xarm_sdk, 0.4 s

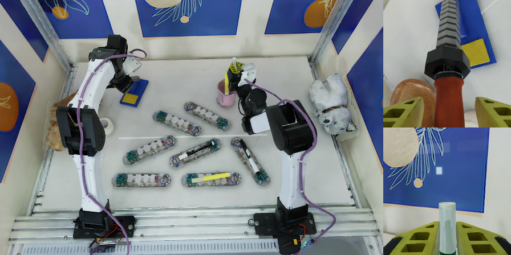R 537 -164 208, 92 27 27, 28 -96 0, 14. L 510 278 155, 39 17 -90, -56 -73 -38, 45. Camera -164 -6 956, 50 1 -86, -2 -100 -2
right.set_servo_cartesian([537.5, -164.1, 207.8, 0.3, -74.3, -163.8])
right.set_gripper_position(124)
left.set_servo_cartesian([509.9, 278.3, 155.3, -157.2, -11.2, -42.1])
left.set_gripper_position(409)

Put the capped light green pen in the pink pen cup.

right.set_servo_cartesian([542.6, -163.3, 153.8, -2.1, -80.4, -161.5])
right.set_gripper_position(0)
left.set_servo_cartesian([509.8, 278.3, 155.3, -157.2, -11.2, -42.1])
left.set_gripper_position(418)
